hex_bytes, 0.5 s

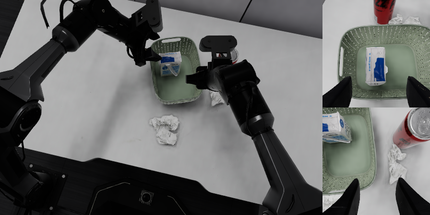R 129 651 257, -3 92 39, 100 2 3, 35. L -14 658 345, 60 80 4, 10 -2 -100, 59. Camera 847, 0 97 26, 100 0 0

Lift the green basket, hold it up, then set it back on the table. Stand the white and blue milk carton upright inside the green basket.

8087FE7F9800800800A3B8067FE7FF7FF80D7FF657
